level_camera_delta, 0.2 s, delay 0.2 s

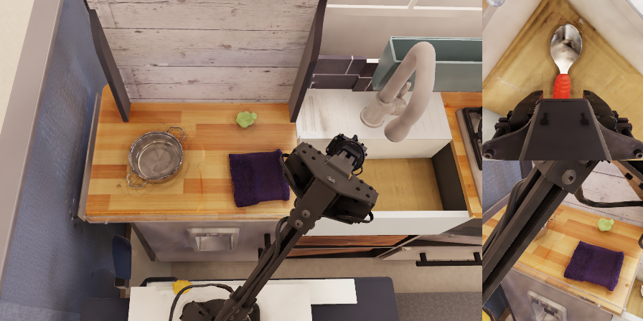R 219 765 286, 0 100 -1, 74 1 67, 40. Camera 838, 4 91 40, 100 -5 0

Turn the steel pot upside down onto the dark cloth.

R489399522510511489501
